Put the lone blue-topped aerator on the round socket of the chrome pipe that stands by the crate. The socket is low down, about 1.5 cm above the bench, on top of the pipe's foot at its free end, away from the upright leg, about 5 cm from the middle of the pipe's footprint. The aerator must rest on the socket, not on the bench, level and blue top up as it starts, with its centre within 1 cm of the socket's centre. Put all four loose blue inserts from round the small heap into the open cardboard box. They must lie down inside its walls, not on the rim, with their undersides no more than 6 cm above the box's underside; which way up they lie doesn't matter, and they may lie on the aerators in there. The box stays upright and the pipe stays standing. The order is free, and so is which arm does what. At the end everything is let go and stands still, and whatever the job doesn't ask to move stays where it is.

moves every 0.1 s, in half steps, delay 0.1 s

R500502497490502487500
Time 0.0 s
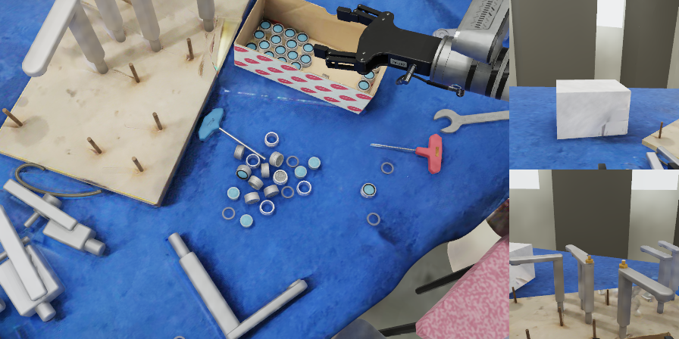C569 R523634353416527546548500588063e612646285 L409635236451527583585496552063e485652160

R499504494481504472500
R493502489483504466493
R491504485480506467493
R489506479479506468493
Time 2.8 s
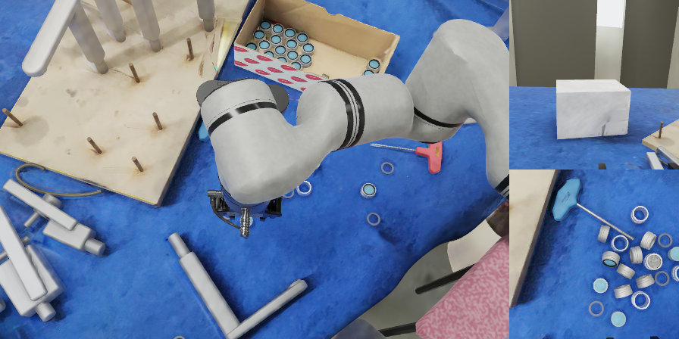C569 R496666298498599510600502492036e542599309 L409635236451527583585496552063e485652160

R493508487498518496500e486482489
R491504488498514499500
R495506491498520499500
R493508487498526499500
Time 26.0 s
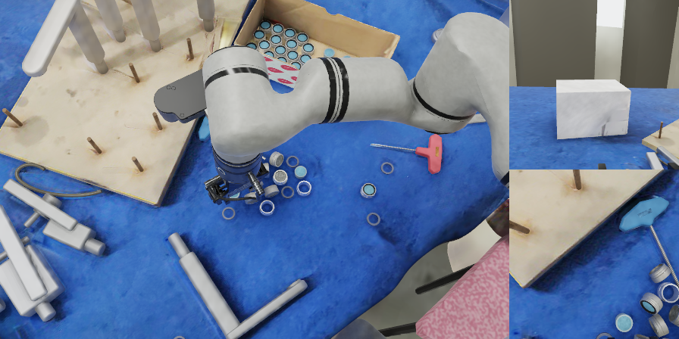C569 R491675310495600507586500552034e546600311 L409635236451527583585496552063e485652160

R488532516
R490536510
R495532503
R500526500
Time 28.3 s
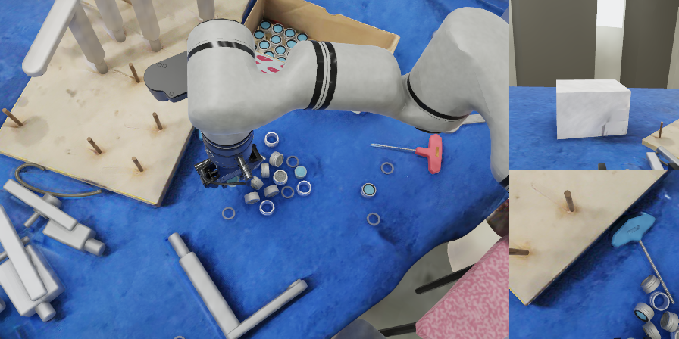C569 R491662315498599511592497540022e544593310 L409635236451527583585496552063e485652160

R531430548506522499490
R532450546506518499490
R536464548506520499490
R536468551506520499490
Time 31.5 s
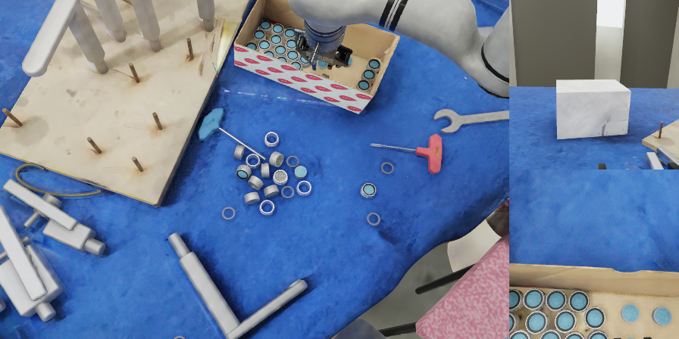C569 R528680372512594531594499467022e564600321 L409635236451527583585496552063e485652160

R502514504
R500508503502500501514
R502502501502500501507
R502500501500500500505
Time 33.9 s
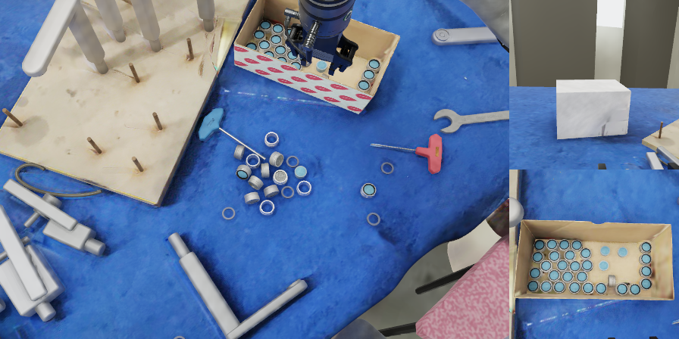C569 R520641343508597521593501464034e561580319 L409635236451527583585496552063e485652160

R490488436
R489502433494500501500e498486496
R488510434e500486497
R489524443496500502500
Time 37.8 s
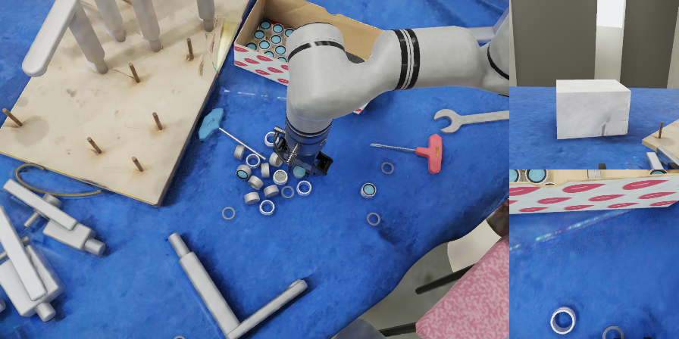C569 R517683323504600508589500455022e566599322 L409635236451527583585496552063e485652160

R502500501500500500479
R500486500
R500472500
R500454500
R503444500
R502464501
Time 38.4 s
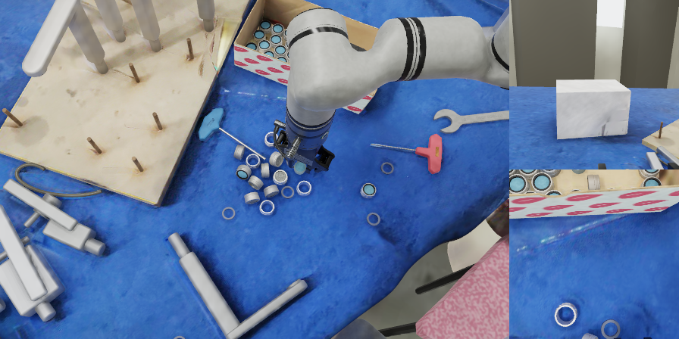C569 R517675323504600508589500455022e566596322 L409635236451527583585496552063e485652160

R502490501
hold
hold
R509482515
R516464531501500498490
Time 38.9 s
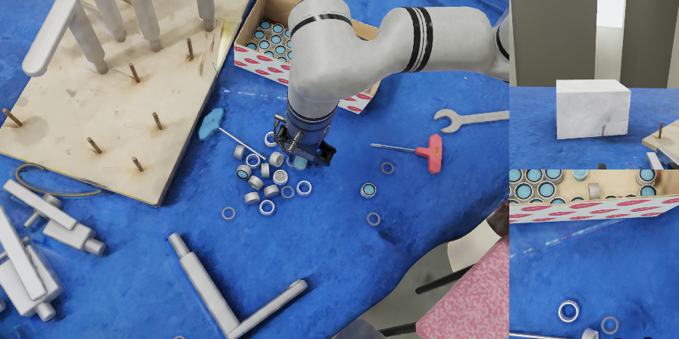C569 R518673323504600508590500456022e566594322 L409635236451527583585496552063e485652160

R520458549504500498490
R521464555
R524468557504502498490
R525470558
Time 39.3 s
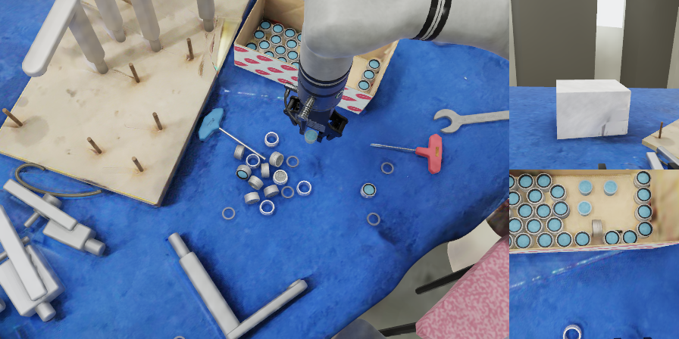C569 R522666334505599510590500456022e569589323 L409635236451527583585496552063e485652160

R524470560504500498490
R524472560
R524476560504500498490
R527480562506500499490
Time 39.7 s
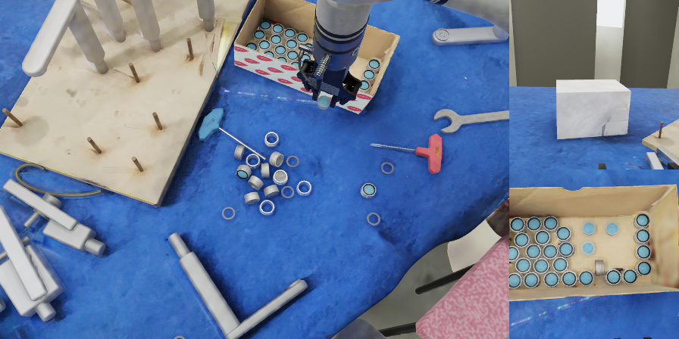C569 R527660346506599512590500457022e571586323 L409635236451527583585496552063e485652160

R527488562506500499490
R528498565
R527516559504502498490
R523528554
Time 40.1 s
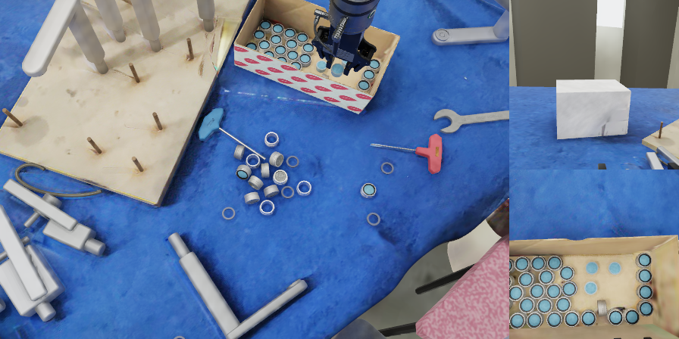C569 R532660360507599516591500458022e572586323 L409635236451527583585496552063e485652160

R519544543502500497490
R517554536504500498490
R508536516
R507532511
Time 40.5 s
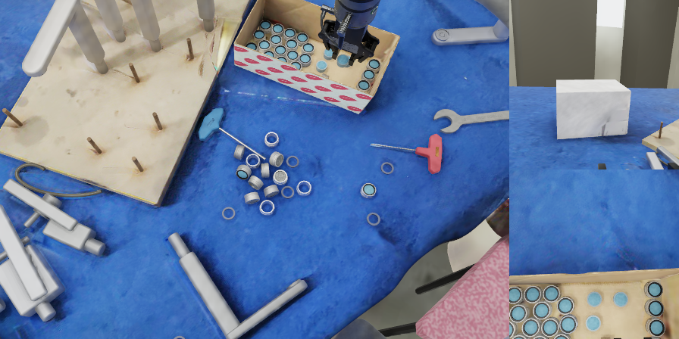C569 R535668367508598517591500458022e572590324 L409635236451527583585496552063e485652160

R506538512
R507542511
R505524507
R502520504
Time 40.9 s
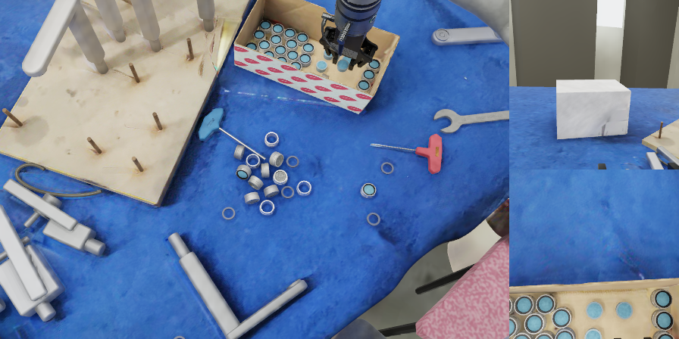C569 R536675368508598518591500458022e572594324 L409635236451527583585496552063e485652160

R502520504e497520500
R503522502
R504520501
R503516502
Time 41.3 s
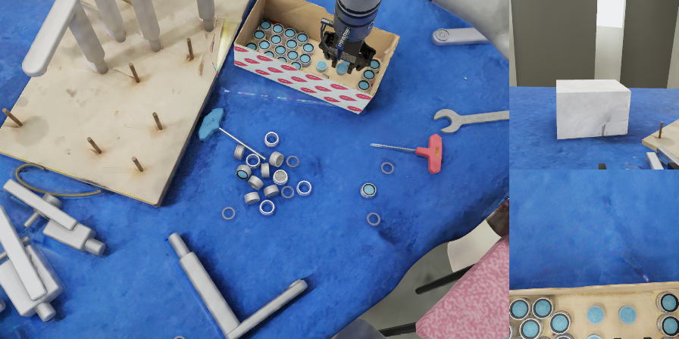C569 R536679369508598518591500458022e572596324 L409635236451527583585496552063e485652160

R502514504
R503514502
R502512501
R502508501501500498514
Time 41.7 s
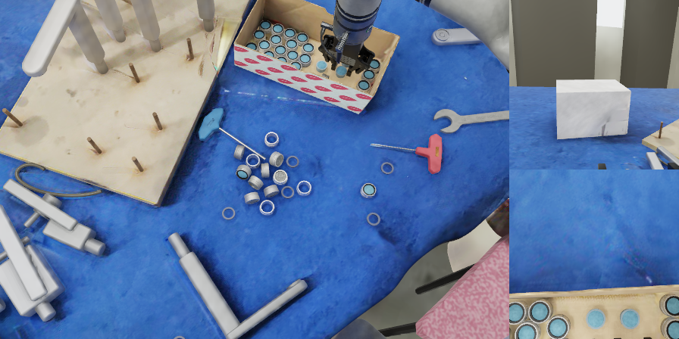C569 R536681370508598518591500458022e572598324 L409635236451527583585496552063e485652160

R502504501501500498507
R500500500500500500505
hold
hold
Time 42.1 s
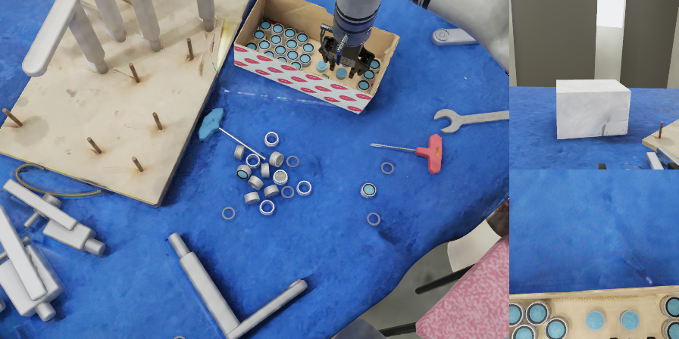C569 R537682370509598518591500458029e572597324 L409635236451527583585496552063e485652160

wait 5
R498474496
R496448489
R495424478500496500500
R496412466501492498500
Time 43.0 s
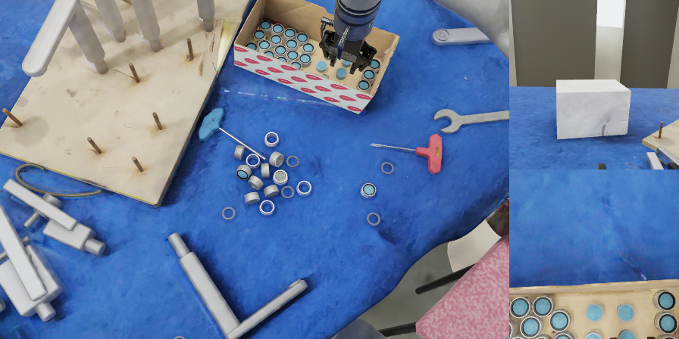C569 R536673367508598518591500459029e573593324 L409635236451527583585496552063e485652160

R501428457503490500500
R503448451503490500500
R512470446501492498509
R512480443501490498509
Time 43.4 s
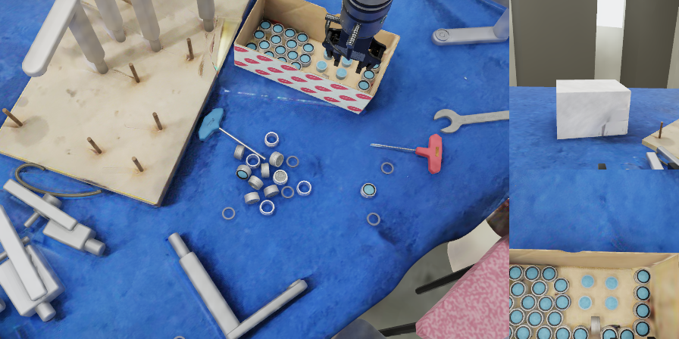C569 R535661357506598520594501465032e579587324 L409635236451527583585496552063e485652160

R514494440501490498506
R513500439501492498500
R516508438501490498500
R514512440501490498500e519518502
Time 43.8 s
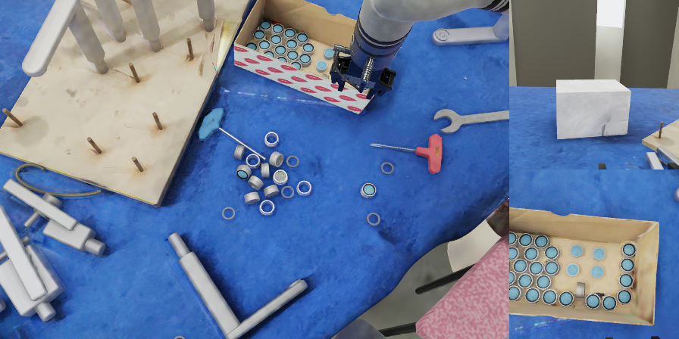C569 R537660343505598521596501472038e584587325 L409635236451527583585496552063e485652160

R514518440501490498500e512520501
R513522439501490498500
R513520439501490498500
R513520439501490498500
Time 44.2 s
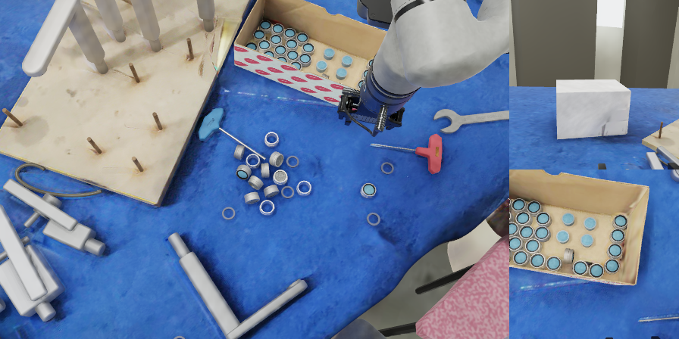C569 R540664331504597523598501478038e586590325 L409635236451527583585496552063e485652160

R513522439501490498500
R514524440501488498500
R507514465501492498500
R507512472501494498500
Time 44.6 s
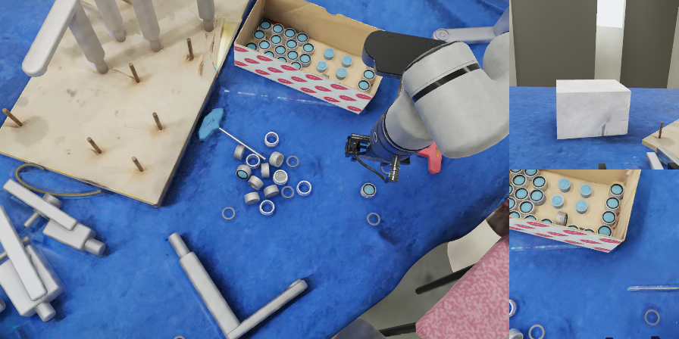C569 R542668320503597524599500485038e584592325 L409635236451527583585496552063e485652160

R507514465501494498500
R506516464498494499500
R503510480
R504512485501496498500
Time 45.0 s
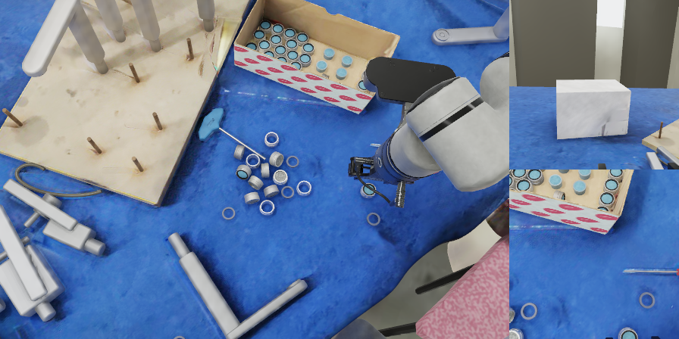C569 R543670314503597525599500488038e582594325 L409635236451527583585496552063e485652160

R504514485
R502514484500496500500
R501512488
R503510490500496500500
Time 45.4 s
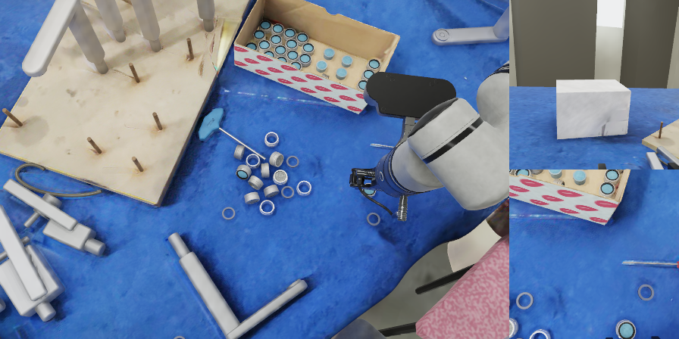C569 R544673311503597525599500489038e580596325 L409635236451527583585496552063e485652160

R501510488
R501512488
R500510490501498498500
R501504496
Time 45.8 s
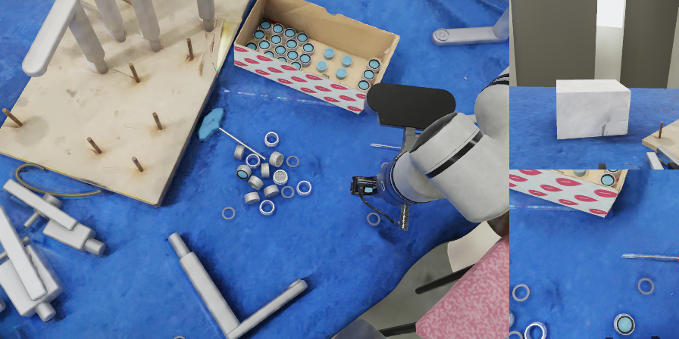C569 R544675309503597525600499491038e579597325 L409635236451527583585496552063e485652160

Re500492500
hold
hold
hold
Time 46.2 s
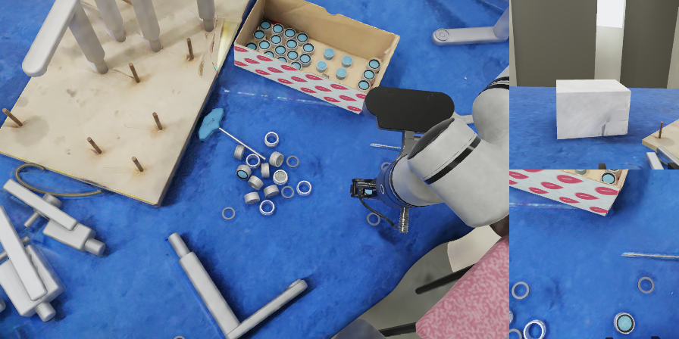C569 R544675309503597526600499491038e579596325 L409635236451527583585496552063e485652160

hold
R500508513
R500516526
R503526528
R503534522
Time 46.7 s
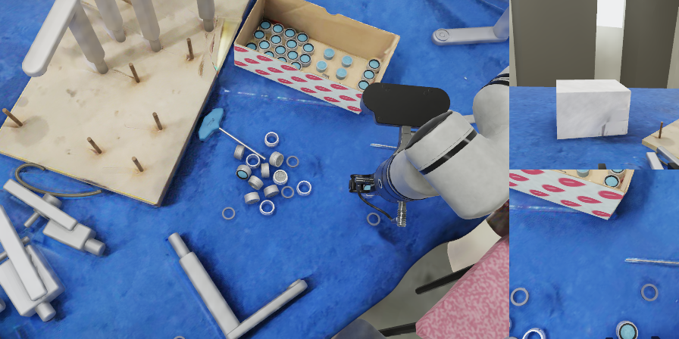C569 R544678313503597526600499492038e581598325 L409635236451527583585496552063e485652160

R501530511
R500526503
R500516500
R498510499
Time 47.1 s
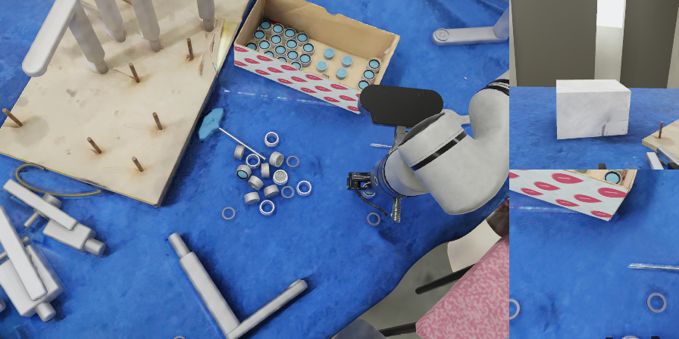C569 R545683315503597526600499492038e584601325 L409635236451527583585496552063e485652160

R498504499499500502462
R500502500499500502462
R502500501502500501476
R500500500502500501479
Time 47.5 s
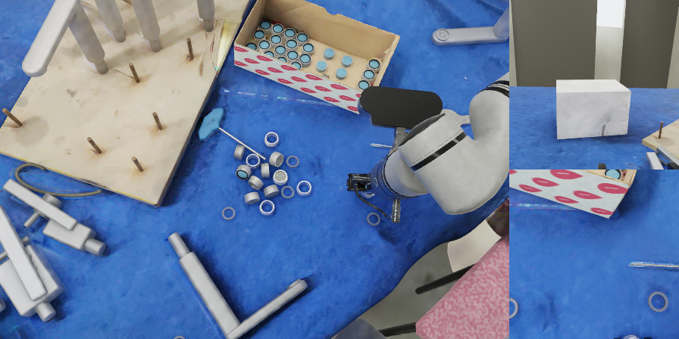C569 R544683314502597526600500492022e584601325 L409635236451527583585496552063e485652160

R500502500500500500479
R500502500500500500479
R500486500
R500472500
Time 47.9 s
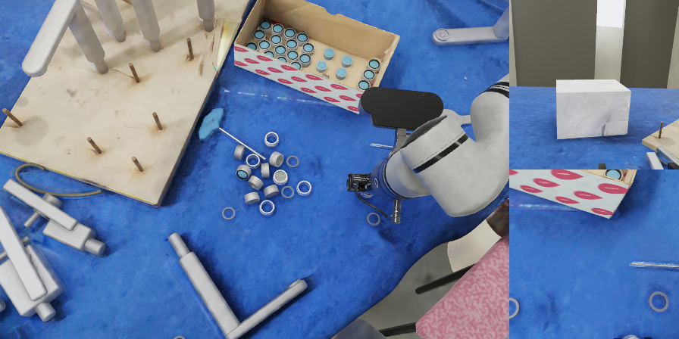C569 R544682314502597525600500492022e584600325 L409635236451527583585496552063e485652160

R500456503
R502446504
R502466504
R502490504
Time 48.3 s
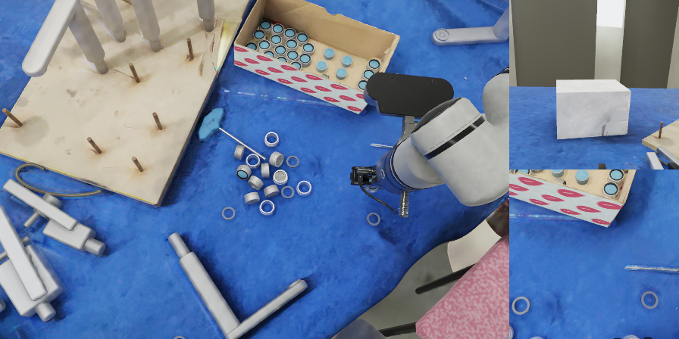C569 R544674314502597526600501492022e584595325 L409635236451527583585496552063e485652160

hold
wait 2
R512488520
R523476539501498498490
R532480553
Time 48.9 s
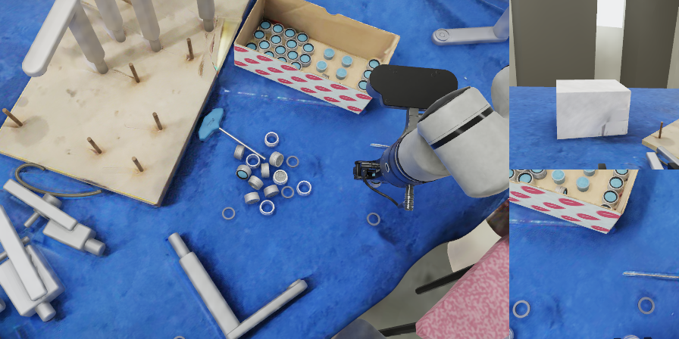C569 R546671318502597526600500494022e589593325 L409635236451527583585496552063e485652160

R535490558500500500490
R540494562
R539496564
R537498563500502500490
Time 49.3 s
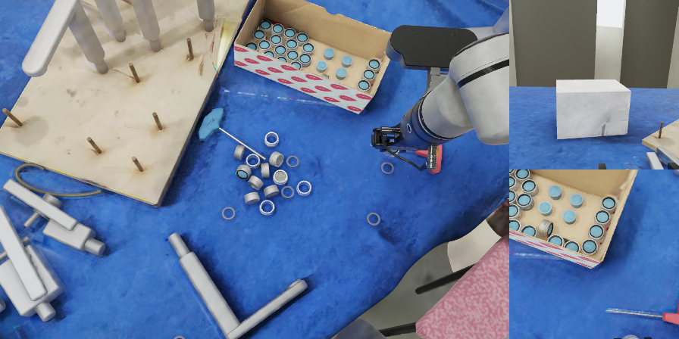C569 R553670330502597526600500495022e602588322 L409635236451527583585496552063e485652160

R539498561
R540500562500502500490
R539500561e542502482
R537500560500500500490e535506484
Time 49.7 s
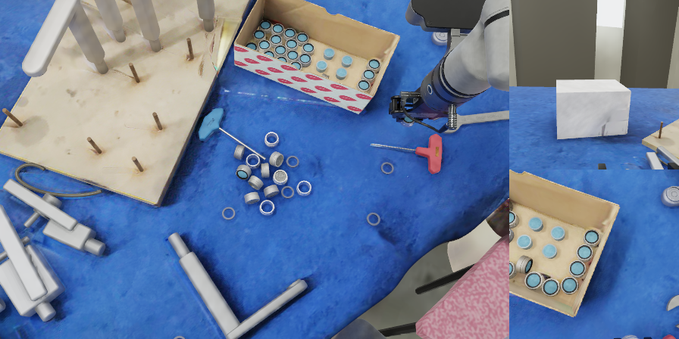C569 R561669343502597526600499497022e611586319 L409635236451527583585496552063e485652160

R537502560
R539502561
R539500561500500503490
R537500560
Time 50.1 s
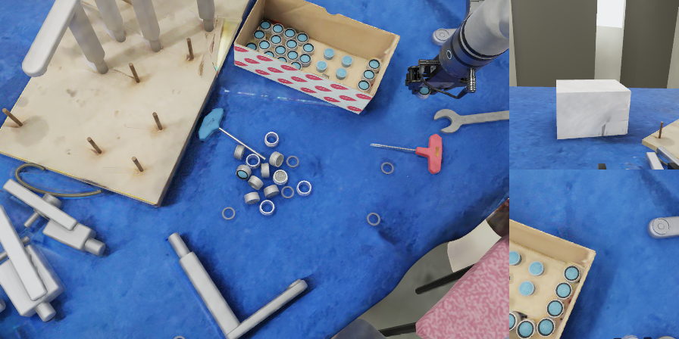C569 R568669356501597526600500499022e616587316 L409635236451527583585496552063e485652160

R537500560
R535502558500500500490
R534504557
R518504532
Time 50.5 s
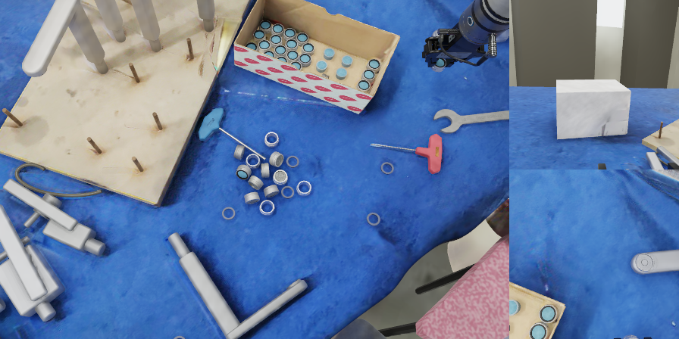C569 R577669369501597526600499500022e617587316 L409635236451527583585496552063e485652160

R513506528
R516506535500498500490
R520506536
R510504520
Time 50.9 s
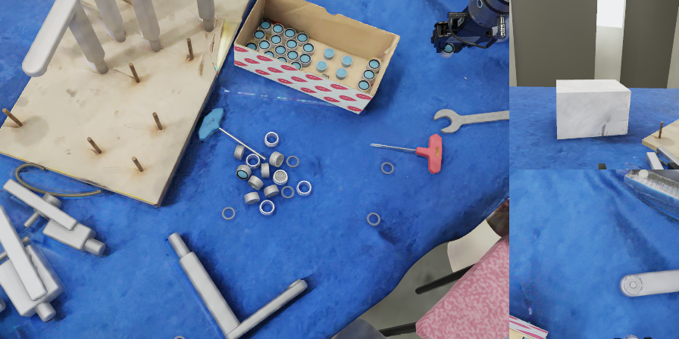C569 R580670375501597526600499500022e616589316 L409635236451527583585496552063e485652160

R508506516499500502490
R506510518
R506510515
R504508514
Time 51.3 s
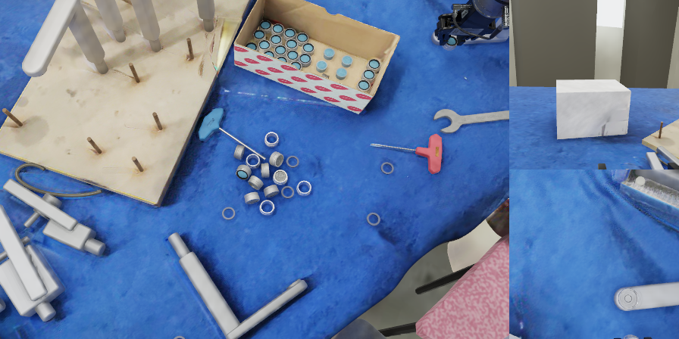C569 R582671378500597525600500500022e615590317 L409635236451527583585496552063e485652160

R506508512500498500490
R506508512
R506508512
R504506511
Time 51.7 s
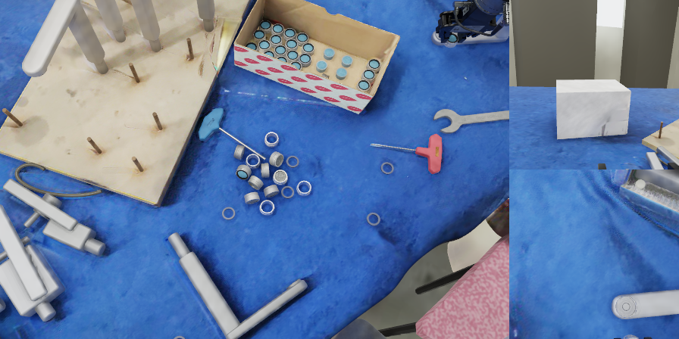C569 R583672381500597525600500501022e614591318 L409635236451527583585496552063e485652160

R501504506
hold
hold
hold
